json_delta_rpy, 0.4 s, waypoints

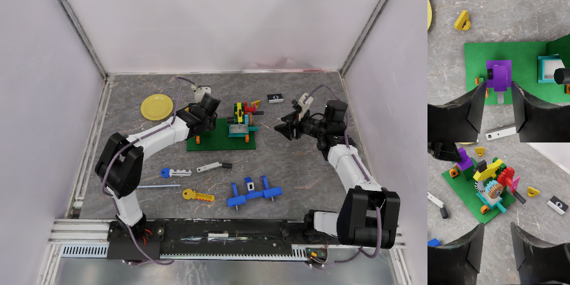R 342 -204 186, 58 75 -30, 79 -61 0, 42. L 395 73 114, 72 -1 -70, 1 -100 2, 38. Camera -160 0 962, 48 4 -88, 2 -100 -3

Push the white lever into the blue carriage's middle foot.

{"right": {"position": {"x": -65.6, "y": 127.1, "z": -80.9}, "rotation": {"roll": -9.6, "pitch": 7.8, "yaw": 21.0}}, "left": {"position": {"x": -7.4, "y": 92.9, "z": 40.4}, "rotation": {"roll": -9.2, "pitch": -4.0, "yaw": -26.5}}}
